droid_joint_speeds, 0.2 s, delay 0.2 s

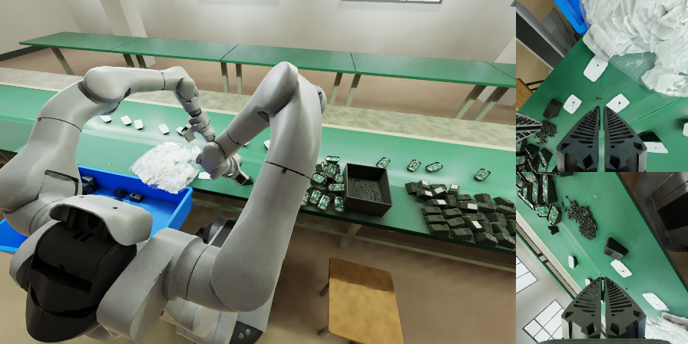R joints 47 -8 -136 -126 -49 12 53, 545 17 102, 72 9 -69, -62 54 -58, 5. L joints -33 19 142 -59 73 -59 36, 607 162 75, 7 -23 -97, 59 80 -15, 8. Camera -82 -273 751, 67 21 -71, 30 -95 1

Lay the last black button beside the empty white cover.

[0.10, 0.08, -0.06, -0.18, -0.33, 0.04, 0.01, 0.99, -0.21, 0.33, -0.01, -0.35, 0.00, 0.02, 0.26, 0.92]
